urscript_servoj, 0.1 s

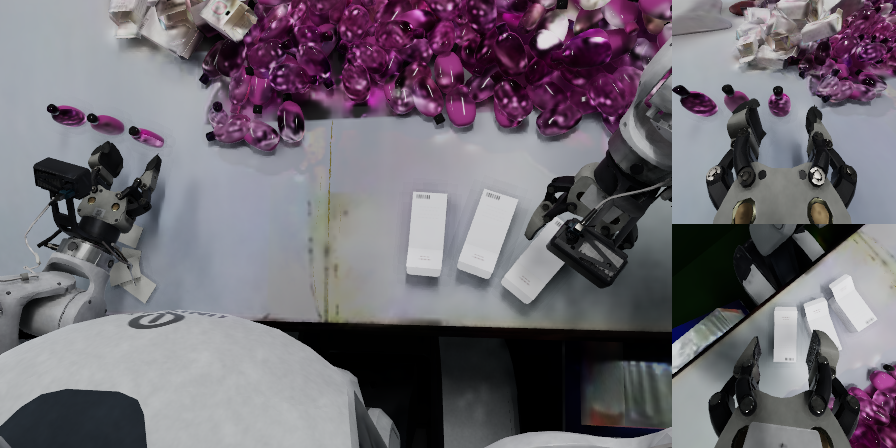R joints 27 -29 -65 -95 -116 -38 -64, 206 -305 102, -56 44 -71, 62 78 0, 67. L joints 49 -25 17 -103 8 31 54, 343 281 61, 93 -23 -29, -24 -97 0, 60. Camera 154 -194 854, 11 21 -97, 2 -98 -21
servoj([0.4756, -0.5059, -1.1399, -1.6516, -2.0210, -0.6672, -1.1199]) # right
rq_move(114) # right
servoj([0.8621, -0.4399, 0.3035, -1.7896, 0.1324, 0.5469, 0.9345]) # left
rq_move(129) # left

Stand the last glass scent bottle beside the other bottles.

rq_move(115) # right
servoj([0.8365, -0.3696, 0.2961, -2.0103, 0.0957, 0.7087, 0.8658]) # left
rq_move(127) # left
